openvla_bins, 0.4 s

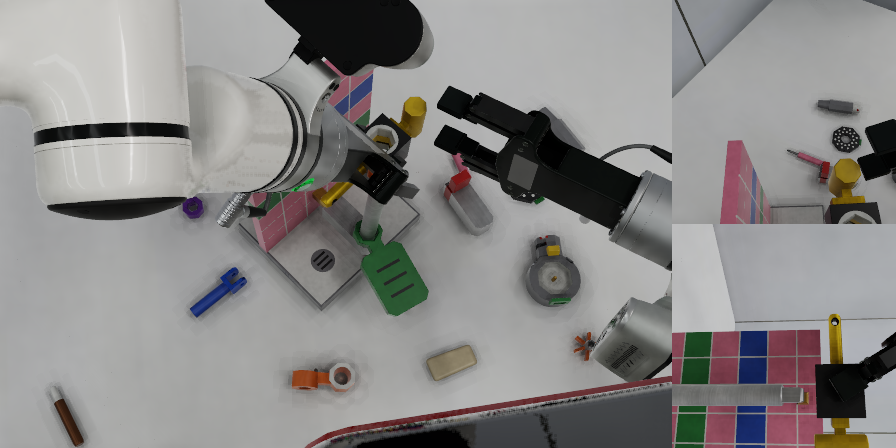R 94 -76 615, -85 -46 27, -7 -40 -91, 48. L 28 -54 606, 34 -4 94, 72 66 -23, 30. Camera 831, 0 -36 -93

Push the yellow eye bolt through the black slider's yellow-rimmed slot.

126 112 129 121 128 104 203 128 128 128 128 128 128 0
